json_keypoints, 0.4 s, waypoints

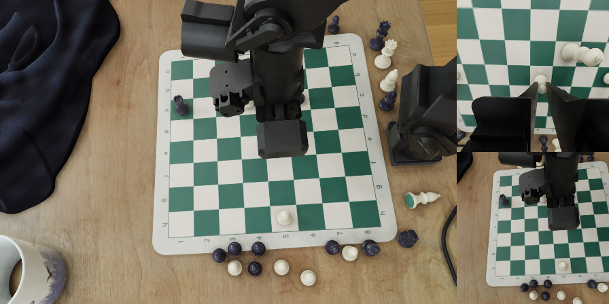R 197 -47 47, 0 0 -100, 3 -100 0, 9. Camera 221 204 563, 9 -35 -93, -99 1 -10
{"arm": {"points": [197.8, -47.7, 166.6, 197.1, -33.1, 46.6, 197.9, -61.6, 46.5]}}

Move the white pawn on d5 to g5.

{"arm": {"points": [204.5, 18.7, 165.1, 204.3, 28.3, 45.0, 204.7, 8.4, 45.1]}}
